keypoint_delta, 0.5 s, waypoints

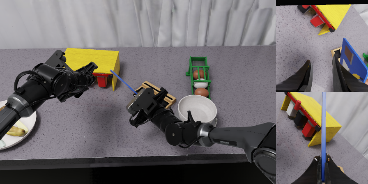R 1 589 603, -51 21 84, 67 -51 54, 4. L -155 534 602, 20 67 71, 70 -60 37, 32. Camera 726, 0 69 72, 100 0 0

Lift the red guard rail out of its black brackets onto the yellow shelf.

R568443573503569463498584464 L476553526517447522496447553
